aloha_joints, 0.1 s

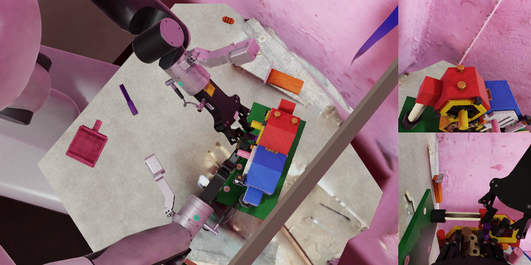R joints 57 33 -101 -60 -38 -24 -47, 488 4 96, 33 94 2, -2 -1 100, 27. L joints -5 10 27 -113 -61 34 40, 482 34 138, 80 -35 -49, -7 -86 50, 20. Camera 459 -202 1343, -5 17 -98, 96 29 0
[-0.095, 0.182, 0.471, -1.965, -1.060, 0.593, 0.693, 0.29, 0.989, 0.576, -1.767, -1.042, -0.664, -0.427, -0.823, 0.38]

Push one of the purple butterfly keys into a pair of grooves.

[-0.062, 0.199, 0.459, -2.023, -1.073, 0.610, 0.715, 0.28, 0.991, 0.616, -1.775, -1.068, -0.674, -0.432, -0.824, 0.44]
